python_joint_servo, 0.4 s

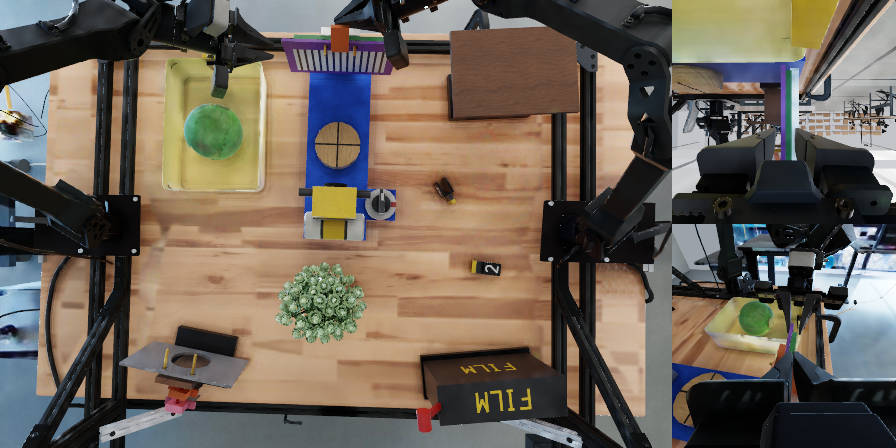R joints -47 119 96 -17 -49 -33, 309 -1 200, -14 90 -42, 99 15 1, 0. L joints 60 104 60 -1 52 39, 300 129 127, -2 -90 -44, 100 -2 0, 14. Camera -14 -5 737, 3 2 -100, 2 -100 -2
right.servo_j([-0.824, 2.078, 1.681, -0.296, -0.848, -0.576])
right.gripper.move(0.000)
left.servo_j([1.050, 1.813, 1.047, -0.023, 0.909, 0.679])
left.gripper.move(0.014)

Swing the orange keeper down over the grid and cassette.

right.servo_j([-0.813, 2.055, 1.625, -0.249, -0.841, -0.561])
